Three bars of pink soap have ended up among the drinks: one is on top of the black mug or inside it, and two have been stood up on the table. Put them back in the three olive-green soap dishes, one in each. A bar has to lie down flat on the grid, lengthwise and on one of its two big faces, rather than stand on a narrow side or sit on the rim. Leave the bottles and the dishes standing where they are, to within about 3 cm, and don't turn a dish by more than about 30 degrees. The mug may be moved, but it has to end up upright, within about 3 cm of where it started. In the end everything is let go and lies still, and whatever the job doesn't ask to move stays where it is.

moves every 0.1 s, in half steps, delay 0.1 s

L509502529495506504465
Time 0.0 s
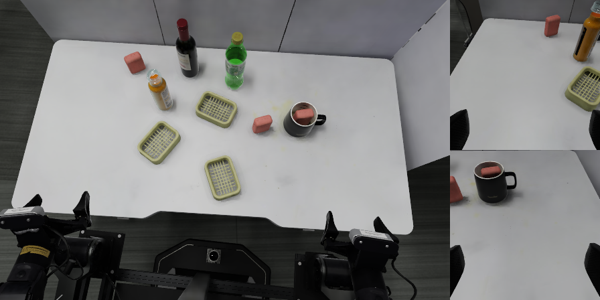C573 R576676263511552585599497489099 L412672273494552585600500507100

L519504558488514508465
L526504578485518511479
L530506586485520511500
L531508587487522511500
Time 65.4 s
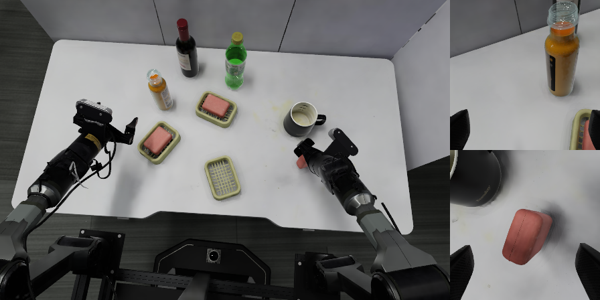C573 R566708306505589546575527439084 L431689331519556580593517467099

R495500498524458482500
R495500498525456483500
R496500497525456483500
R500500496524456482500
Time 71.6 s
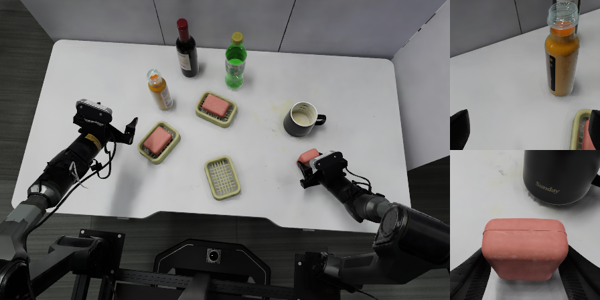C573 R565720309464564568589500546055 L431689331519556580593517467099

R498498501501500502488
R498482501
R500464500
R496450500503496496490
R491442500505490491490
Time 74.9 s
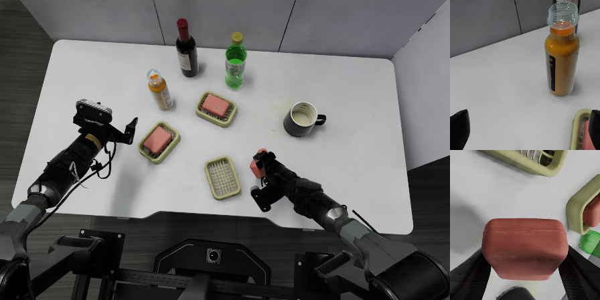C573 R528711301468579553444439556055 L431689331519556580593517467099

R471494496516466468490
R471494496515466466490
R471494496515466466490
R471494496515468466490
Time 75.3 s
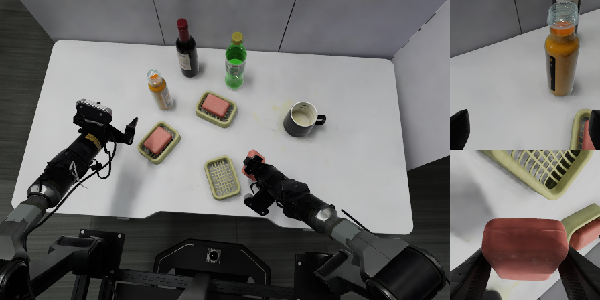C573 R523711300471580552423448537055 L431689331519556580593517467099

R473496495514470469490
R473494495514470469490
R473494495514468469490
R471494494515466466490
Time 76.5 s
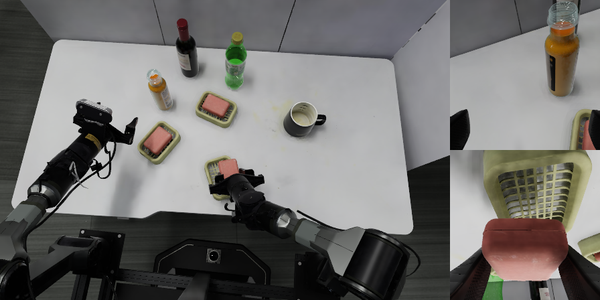C573 R507712294481582554403492477055 L431689331519556580593517467099

R488506503506492490490
R490508503505496493490
R490506503506498495490
R491504504506498495490
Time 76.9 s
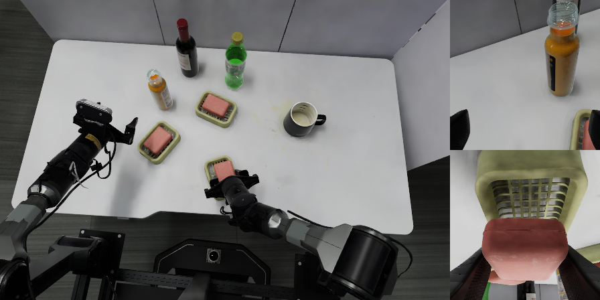C573 R504715294482583553404498471055 L431689331519556580593517467099

R491504504506498495490
R492504506506498495490
R494502505505500497490
R497496508
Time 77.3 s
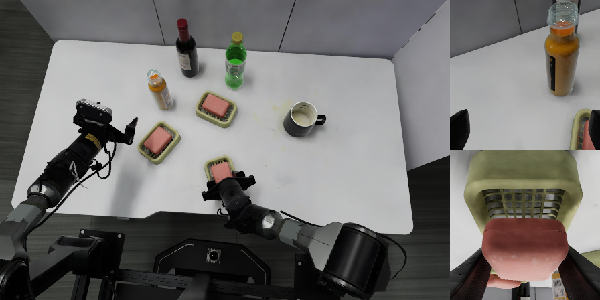C573 R502717293483583554405501468055 L431689331519556580593517467099

R500494509
R502492508
R502492508
R502492508
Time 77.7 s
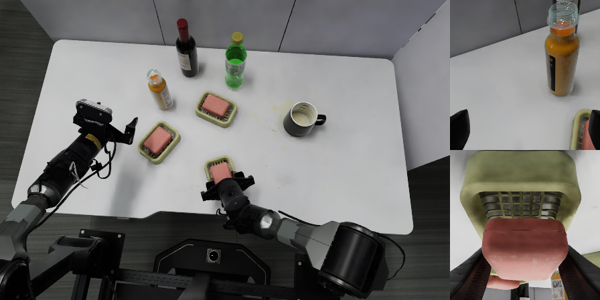C573 R502718293483582554405501468055 L431689331519556580593517467099

R502492508
R502490508
R502490508
R501492506
R503494505
R503494505
R503494505
R503494505
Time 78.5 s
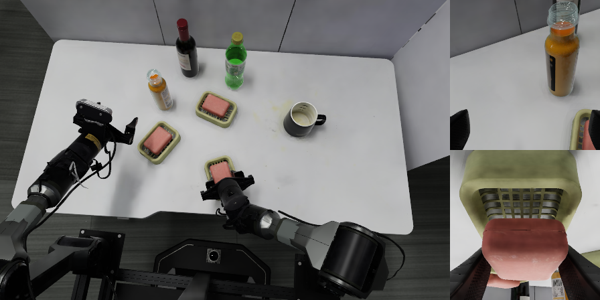C573 R502717293483582554405501469055 L431689331519556580593517467099

R502494504
R502494504
R502494504
R502494504
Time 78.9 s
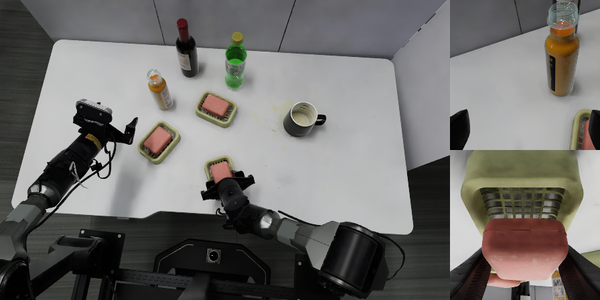C573 R502717294483582555405502469055 L431689331519556580593517467099

R502494504
R502494504
R502494504
R501496502
R499496503
R498496501
hold
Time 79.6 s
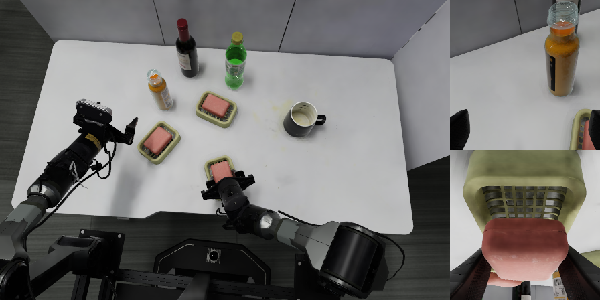C573 R502717294484582555405502469055 L431689331519556580593517467099

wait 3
R499508503
R500516504502498499490
R500520504
R501526502
R502530499
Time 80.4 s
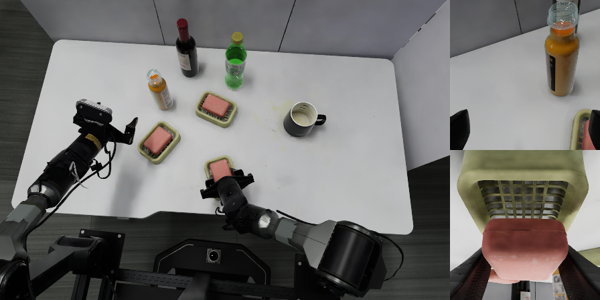C573 R502717295483580557405503469055 L431689331519556580593517467099

R503532496
R504532494
R505528493
R507524492
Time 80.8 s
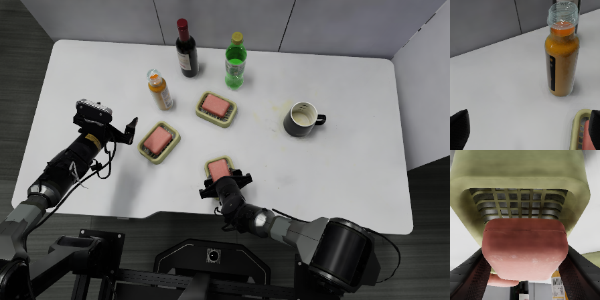C573 R501720296483580558405502468055 L431689331519556580593517467099

R509520491
R509518491496498495514
R509518491496498495506
R510516493
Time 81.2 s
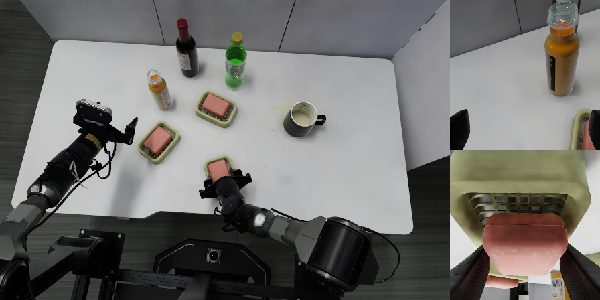C573 R501720296483580558405502468063 L431689331519556580593517467099

R512516492
R510516493
R509518491
R509516491
R510516493
R512516492
R512516492
R510518493
R510516493
R509516491
R509518491
R510518493
R512516492
R512516492
R509518491
R509518491
R512516492
R513490485
R516464479
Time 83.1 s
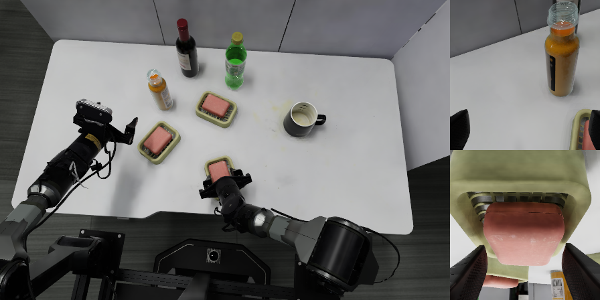C573 R501720296482580558405502468061 L431689331519556580593517467099

R533450495495508503500
R547448515495518507500
R551460527495526513538
R552472530495532513538
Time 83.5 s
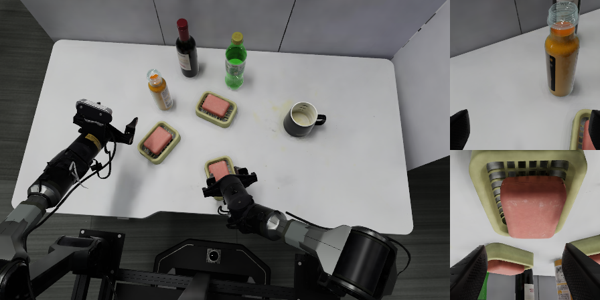C573 R505710297483580558403498474074 L431689331519556580593517467099

R538488519496524511524
R535494517496524511506
R534496515496524511500
R536496514496524511500
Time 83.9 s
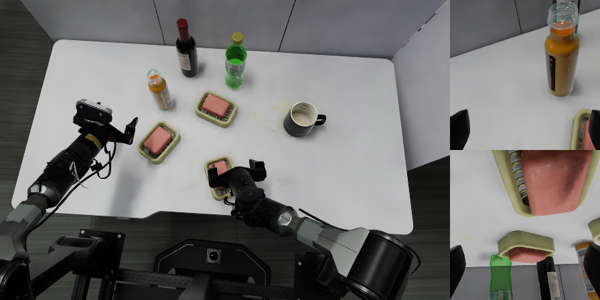C573 R509707301485578560401491486098 L431689331519556580593517467099

R528502507496518506500
R526504503495516507500
R526506503495516507500
R527506505495516507500
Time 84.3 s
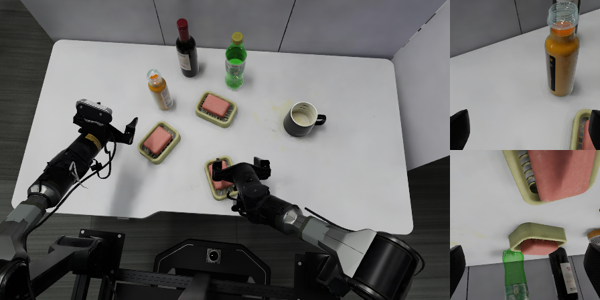C573 R512705303486578562401486495098 L431689331519556580593517467099

R526508503494516505500
R526508503495516504500
R525508501495516504500
R520508499495512504500
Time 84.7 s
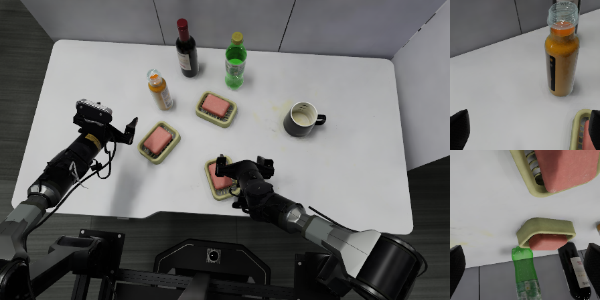C573 R514704304488577562401483502098 L431689331519556580593517467099

R517510499496506502500
R513512496
R511512495
R511514495
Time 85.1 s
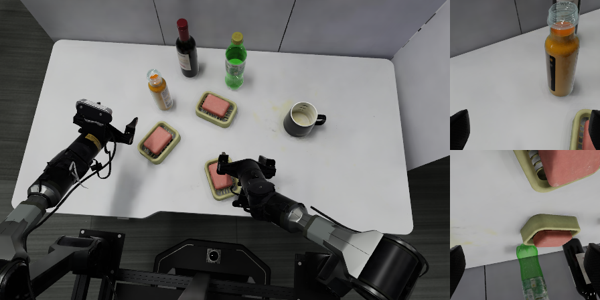C573 R515703304488577562402482504098 L431689331519556580593517467099

R511514495
R511514495
R511514495
R511514495
R506510495
R503506496
hold
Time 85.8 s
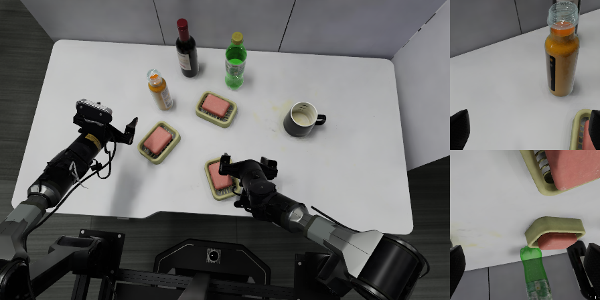C573 R516705304490578562402483505098 L431689331519556580593517467099

hold
hold
hold
hold
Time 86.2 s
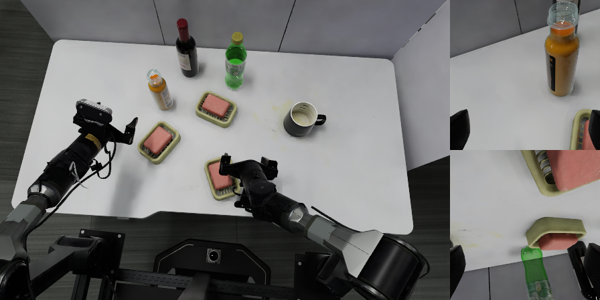C573 R517705304490578562402483505098 L431689331519556580593517467099

hold
hold
hold
hold
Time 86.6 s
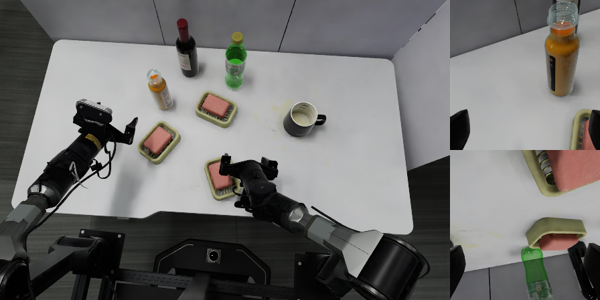C573 R517705304490578562402483505098 L431689331519556580593517467099

hold
hold
hold
hold
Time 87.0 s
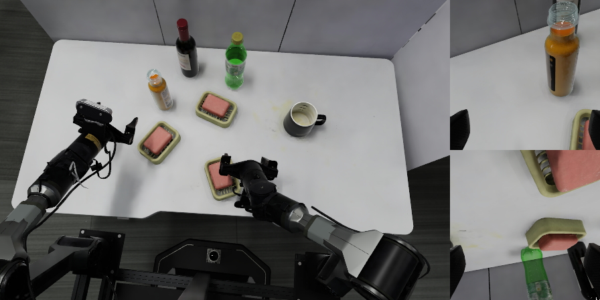C573 R517705304490578561402483505098 L431689331519556580593517467099

done
